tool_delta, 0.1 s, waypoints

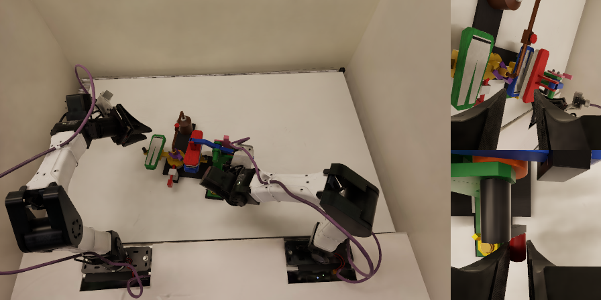R 13 872 388, 0 71 70, 98 12 -13, 17. L -259 747 504, 60 58 55, 58 -79 20, 33. Camera 945, -1 86 51, 100 1 0

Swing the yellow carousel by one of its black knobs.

R522506479530501527497 L500501500499500500500
